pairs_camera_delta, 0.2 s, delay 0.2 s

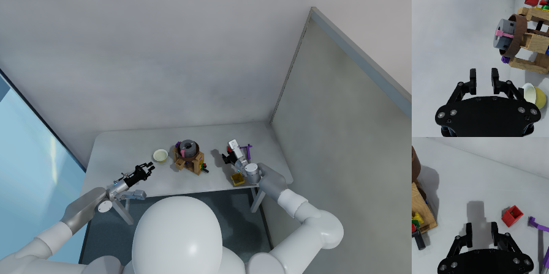R 117 99 1217, -40 -29 87, 86 -45 24, 29. L -267 143 1044, 74 -54 40, 19 74 65, 20. Camera 1142, 1 -63 -78

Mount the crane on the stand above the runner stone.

R: position x=+101 y=+29 z=+49 rotation rx=+9.2 ry=+1.5 rz=+14.1 grip=+1 | L: rotation rx=+0.1 ry=+0.0 rz=-0.1 grip=-1
